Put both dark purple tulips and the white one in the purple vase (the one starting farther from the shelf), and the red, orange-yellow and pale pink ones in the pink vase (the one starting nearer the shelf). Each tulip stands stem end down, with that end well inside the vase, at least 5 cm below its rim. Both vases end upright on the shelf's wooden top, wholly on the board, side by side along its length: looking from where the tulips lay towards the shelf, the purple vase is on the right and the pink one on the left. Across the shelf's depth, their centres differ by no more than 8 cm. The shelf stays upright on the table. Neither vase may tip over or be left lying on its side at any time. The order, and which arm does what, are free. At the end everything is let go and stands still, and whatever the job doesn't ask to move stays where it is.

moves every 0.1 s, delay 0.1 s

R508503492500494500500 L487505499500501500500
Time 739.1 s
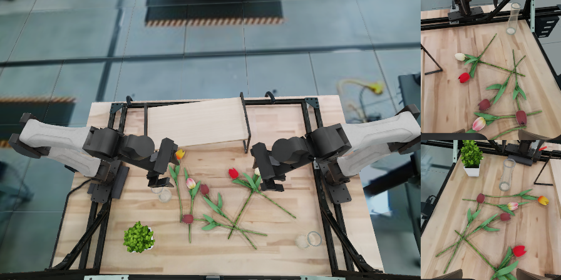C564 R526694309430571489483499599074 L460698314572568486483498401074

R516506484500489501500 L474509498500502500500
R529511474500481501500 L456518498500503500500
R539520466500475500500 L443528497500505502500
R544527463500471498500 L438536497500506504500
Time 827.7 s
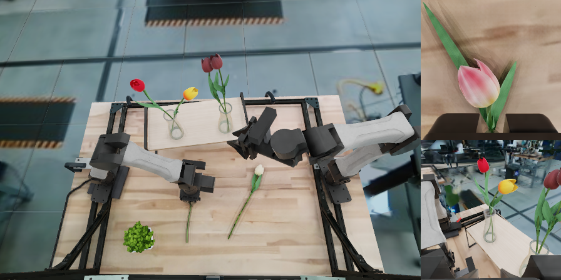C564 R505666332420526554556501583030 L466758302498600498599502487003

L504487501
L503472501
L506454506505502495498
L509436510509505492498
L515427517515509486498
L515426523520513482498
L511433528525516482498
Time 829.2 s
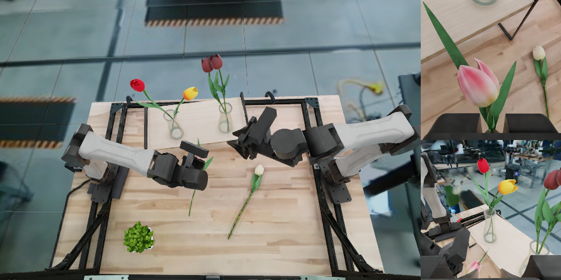C564 R505666332420526554556501583030 L478719319542579545584485448003

L512414530534511480498
L507409530534508480498
L501406529535506481498
L491406530535503483498
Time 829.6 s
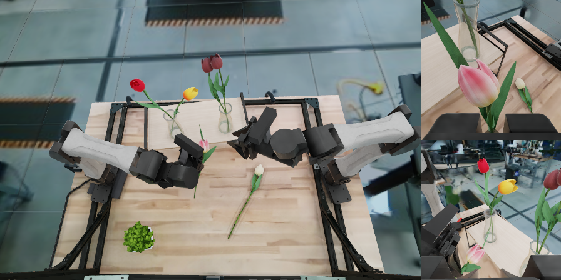C564 R505666332420526554556501583030 L483699326561554558574487435003

L483406530535501484498
L475408532533497486498
L470408533530494486498
L466410534526491487498
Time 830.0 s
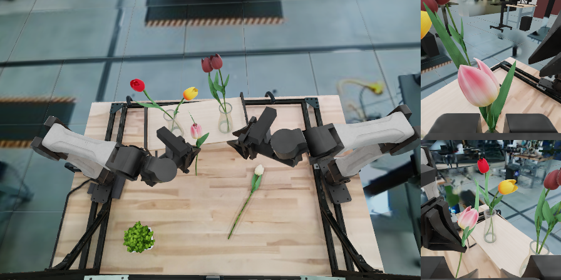C564 R505666332420526554556501583030 L480677334568525568571497430003

L461414535523489489498
L457417536520487491498
L453421538518485492498
L450430539515483495498
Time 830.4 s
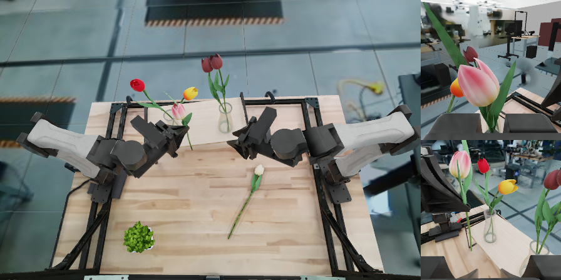C564 R505666332420526554556501583030 L473655342565503576576502435003

L449440540513483497498
L451454539510483499498
L454466535508484501498
L457478532506485502498
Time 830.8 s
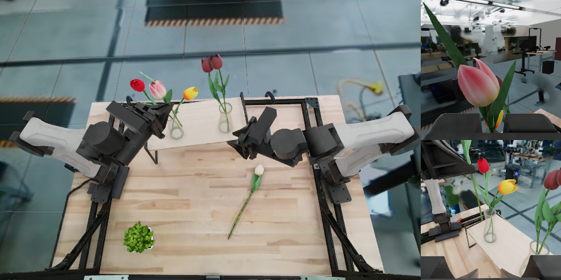C564 R505666332420526554556501583030 L464642352554492584584506446003

L459487530505485504498
L467491523504489503498
L473491515502492501498
L479490509501495500498
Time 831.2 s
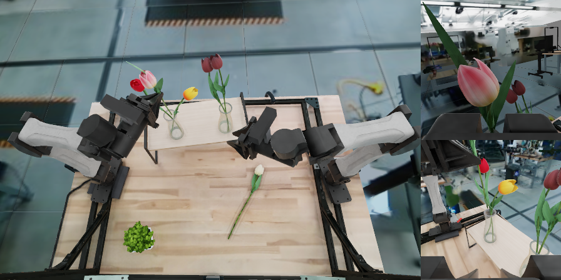C564 R505666332420526554556501583030 L459641358547489588588512454003

L480490507500496499498
L481492507499496499498
L481493507499496499498
L484493506499497499498
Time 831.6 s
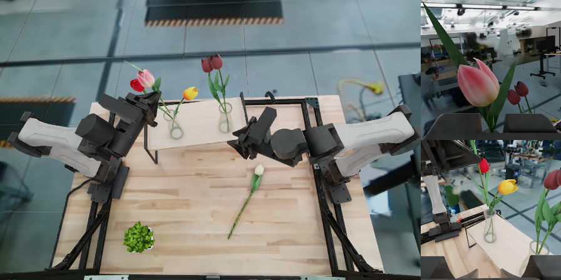C564 R505666332420526554556501583030 L456639358545489588589511456003

L489496504
L496500502
L501502500
L503502500
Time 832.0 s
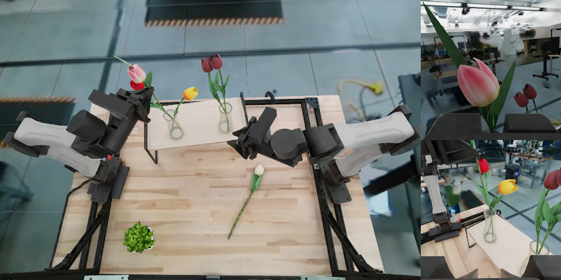C564 R505666332420526554556501583030 L453638360543489589590509458003

L503502500
L503502499
L503502499
L503502499
L503502499
L503502499
L503501499
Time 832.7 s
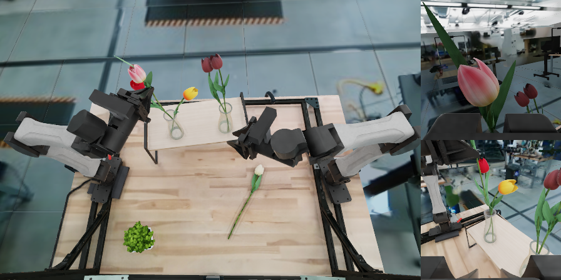C564 R505666332420526554556501583030 L453638360543489590590510458003

L503501499
L502500499
hold
hold
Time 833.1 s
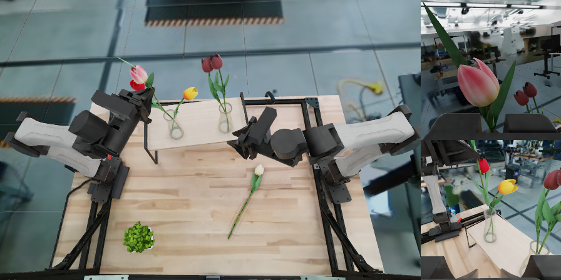C564 R505666332420526554556501583030 L453639360543489590590511458003

hold
R502510499494502498518 L501507501
R504521498489505496518 L502516502
R507535496481509493509 L504530503
R510550495476512489500 L503536505500501498498
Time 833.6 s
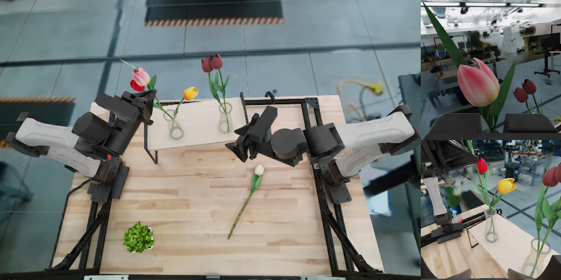C564 R505667332421528554558509581049 L455645360543491590590516458003

R513561493473514486500 L503529507498501495498
R517566491471515484500 L503519509496502493498
R520564490471517484500 L504508509494502492498
R521560490470519484500 L505508508494502496498
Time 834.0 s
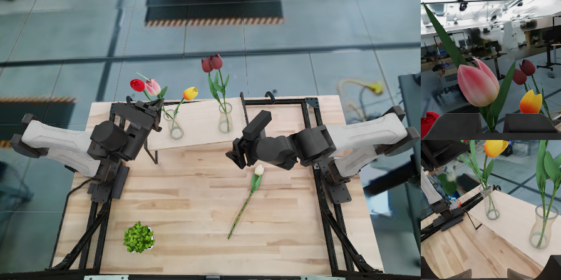C564 R507683326431552551569525568049 L457656363542494591590516459003

R522556490471520484500 L506512507493503500498
R523554489471521484500 L506513506493503501498
R524551487471522483500 L508518507491502503498
R525549486472523483500 L510525507491502505498
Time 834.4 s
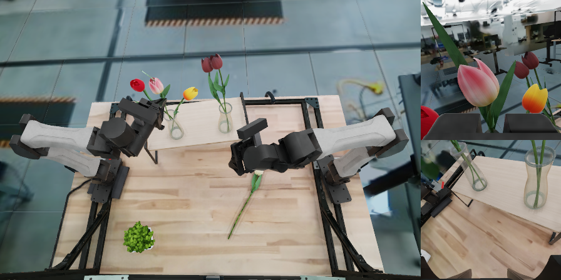C564 R510695322444570545580532550049 L457660365542499591590515459003

R524546484473523483500 L511532507490502507498
R525544483473524482500 L510537506489503508498
R524542482474524482500 L508536505489503507498
R523540481474525481500 L507533504489502506498
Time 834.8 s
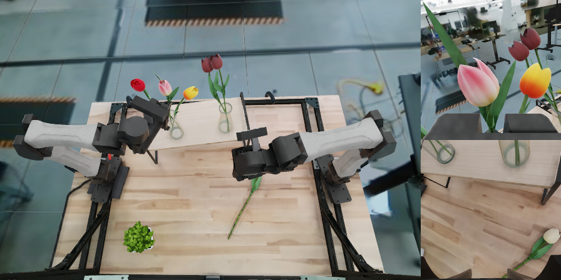C564 R514706315462586533592531525049 L460671368541511591588520458003

R522539479475525481500 L506526502490502504498
R522538478475525480500 L506520501491502503498
R521540478476526480500 L505510499494502500498
R521544478477526479500 L504502499496502499498
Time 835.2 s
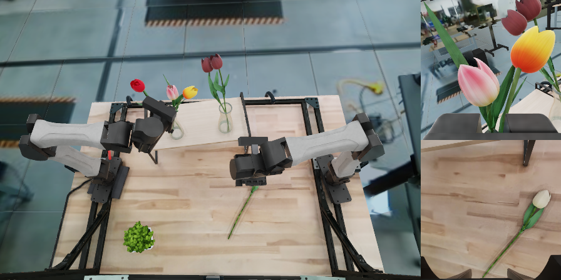C564 R516715308478596517598522500049 L460680369540521589587523456003

R521557481480523479500 L504497498497502497528
R521571484483520479500 L504495499498502497528
R516569492489515484500 L503496499498502497523
R506560497493511492500 L501497500499501498500
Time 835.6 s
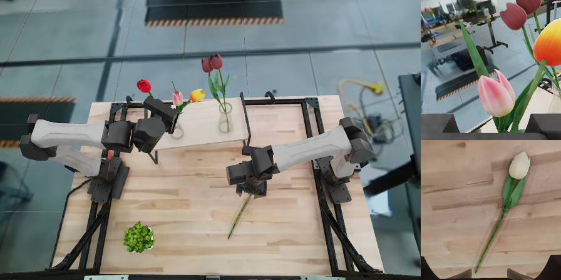C564 R522732301499600503598502481049 L460680369541522589586523455031

R499536501496507498500 L497495494
R496520503498506500500 L494493488
R497512505499505500500 L491492483
R501511506499504498500 L489490480
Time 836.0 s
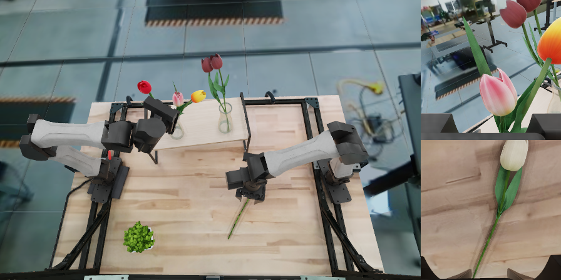C564 R521738300498600500597502477049 L460681367541524588586523454030

R504512506500504497500 L488489480
R506512507500504496500 L486488483
R507512506500503496500 L485486485501498497500
R507509504500502496500 L485486486501498497500
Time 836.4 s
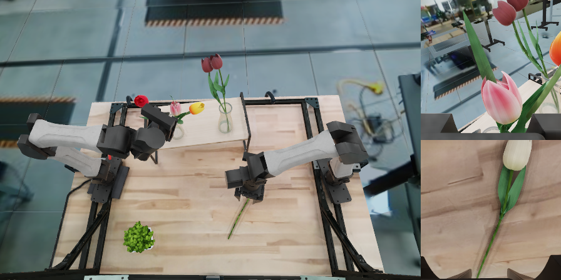C564 R521740301499600499597501475049 L458681361542524588585524453030

R504504502 L485485487501498496500
L485486488501498496500
L486487488501497497500
L486487488501497497500
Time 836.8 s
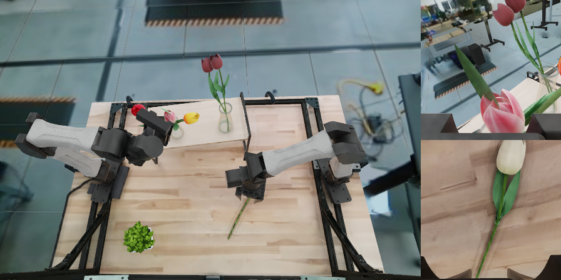C564 R522741302500600499597500474049 L456679357542525587585523453030

L486488485501498497500
L486493483
L486498476500504498500
L486499471498510496500
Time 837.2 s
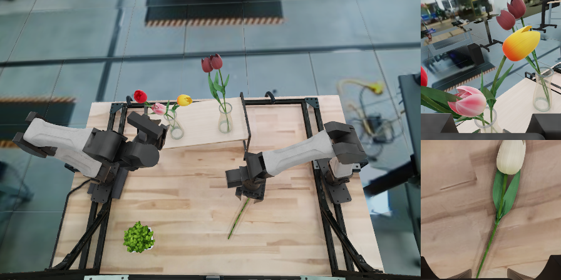C564 R522741302500600499597499474049 L453677351543525587585520451030

L488500475496515494500
L489500481494517491500
L496499486493520490500
L506496483493524488500
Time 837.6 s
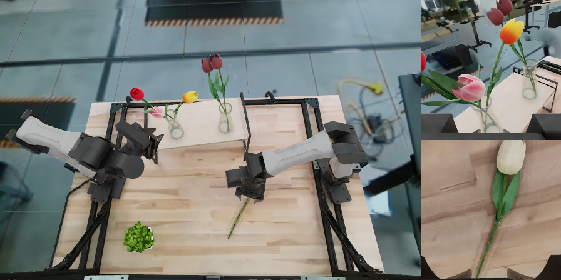C564 R521741302500600499596499474049 L448678346556526579578514439030

L512494480495527488500
L514492479497528487500
L514489481499525487500
L514488483500522488500
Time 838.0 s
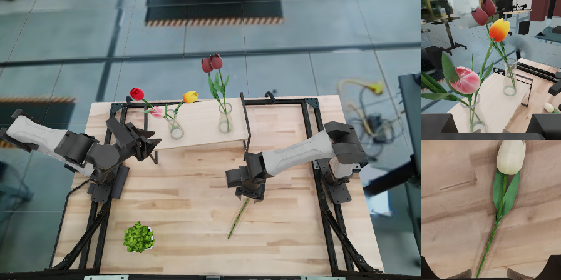C564 R521741302500600499596499474049 L448680341575524562563503422030

L512488487501516491500
L509490492501510494500
L506493495501506495500
L504496497501503496500
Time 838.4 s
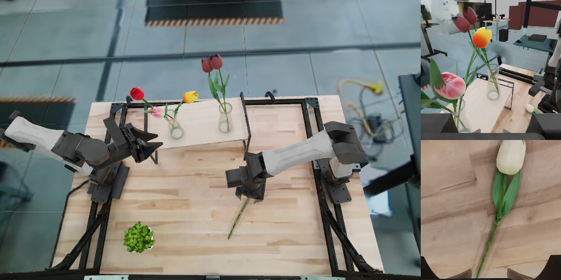C564 R522741302500600499596499474049 L451678338583520552553500415030

L502497499501502497500
L501497499501502497500
L500496500
L500497500
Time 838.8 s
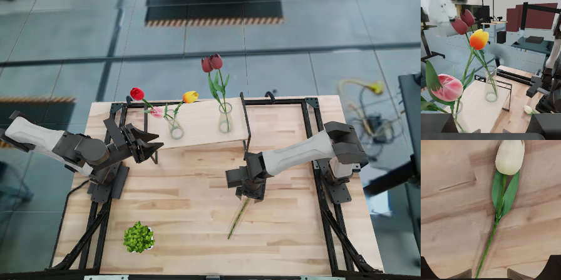C564 R522741302501600499596499474049 L451677338584518551552500415030

L500498500
hold
L500502500
hold
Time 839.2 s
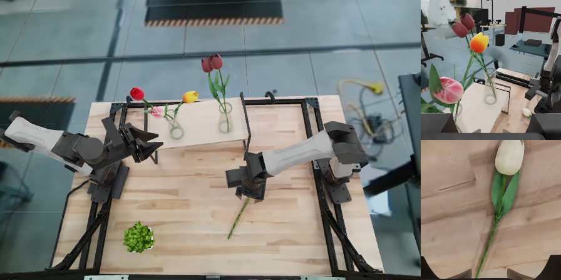C564 R522741302501600499596499474049 L451676338584517551552499414030

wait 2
R499507500
R499515501500498501500
R499523501
R499531500
R497533500
R495532499
R493527499
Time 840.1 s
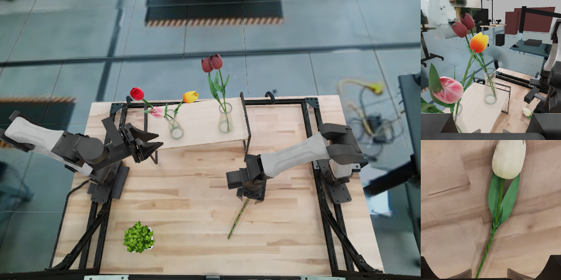C564 R523749302503600500597497474049 L451676338584517551552499414030

R493524499500499503500
R494521499
R495519499
R496518499
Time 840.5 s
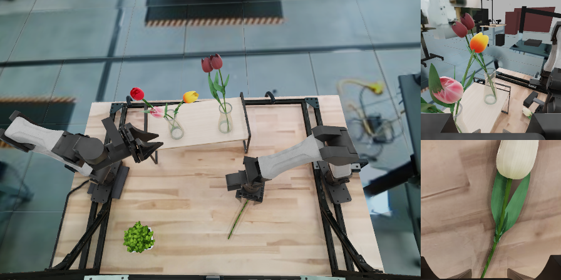C564 R522753302502600499597498474049 L451676338584517551552499414030

R497517499
R497517499
R498517499
R498514499
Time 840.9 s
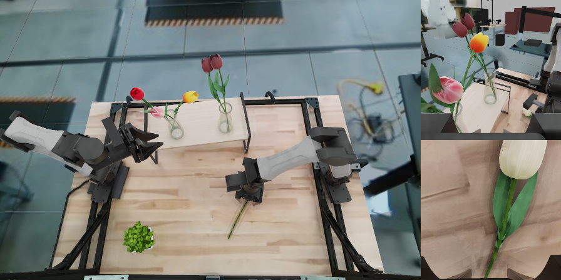C564 R522756302501600499597498474049 L451676338584517551552499414030

R499512500
R499510500
R499510500
R499510500
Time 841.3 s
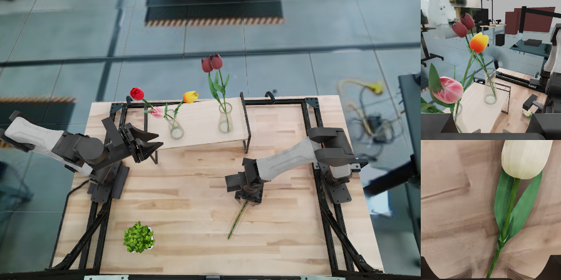C564 R522756302501600499597499474049 L451676338584517551552499414030

R500510500
R500508500
R500508500
R500508500
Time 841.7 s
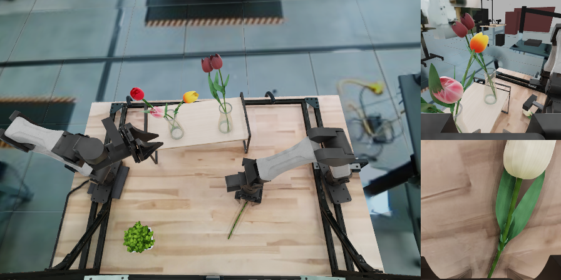C564 R522757302501600499597499475048 L451677338584517551552499414030

R500506500
R500504500
R500504500500500500460
R500504500500500500460
R501504500500500500466
R501504500500501500487
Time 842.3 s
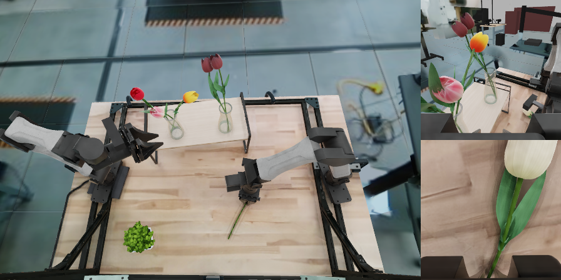C564 R522757302501600499597499476003 L451677338584517551552499414030

R500503500
R500503500
R500503500
R500490500
R501476500
R495459502503497504498
R489443503505493508498
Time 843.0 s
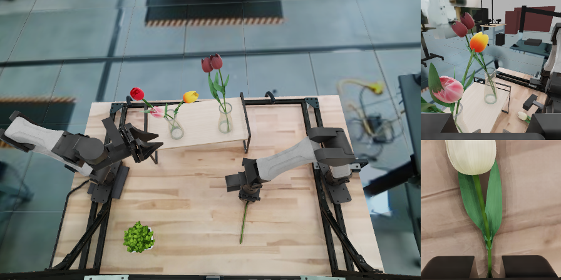C564 R523756302503600499597497476003 L451677338584517551552499414030

R478436505509487515498
R472438508513482520498
R472447512516479521498
R474454514519478521498
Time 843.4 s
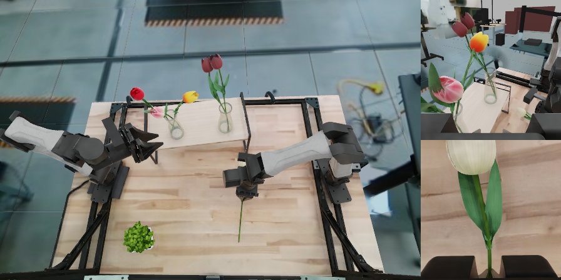C564 R515741304488599505598513488003 L451677338584517551552499414030

R470455516520477522498
R464450518520477525498
R459444521521478528498
R457440524522480530498
